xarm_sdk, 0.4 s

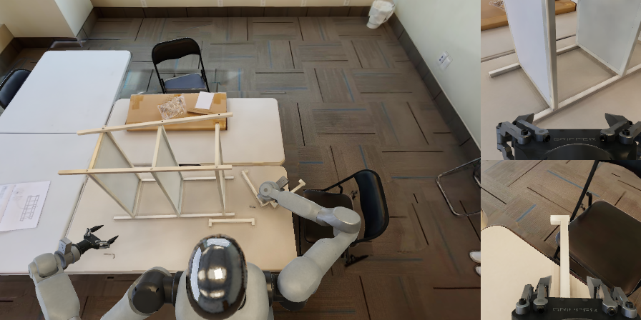R 531 -326 73, 34 -46 -82, -81 -58 0, 50. L 298 576 150, 69 -42 -59, -51 -86 2, 102. Camera -97 -46 1387, 55 -1 -84, -1 -100 1
right.set_servo_cartesian([531.0, -326.2, 72.7, -179.7, -35.0, -54.6])
right.set_gripper_position(417)
left.set_servo_cartesian([298.1, 575.6, 149.5, 178.4, -53.7, -29.3])
left.set_gripper_position(850)

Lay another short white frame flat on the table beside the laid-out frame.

right.set_servo_cartesian([542.4, -336.4, 53.1, -179.8, -35.1, -53.5])
right.set_gripper_position(421)
